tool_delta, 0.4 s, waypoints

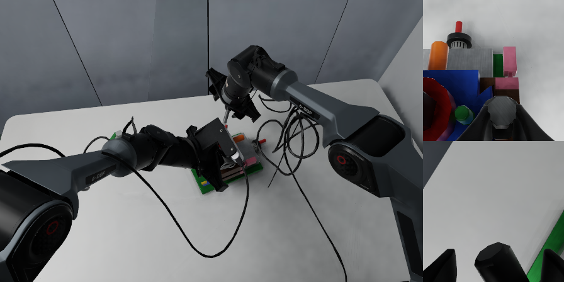R 42 588 504, -13 93 35, 71 34 -62, 59. L 33 590 339, 64 72 29, 41 0 -91, 17. Camera 710, 0 83 55, 100 0 0

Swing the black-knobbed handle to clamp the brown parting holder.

R515539487499501504499 L500500500500500500483
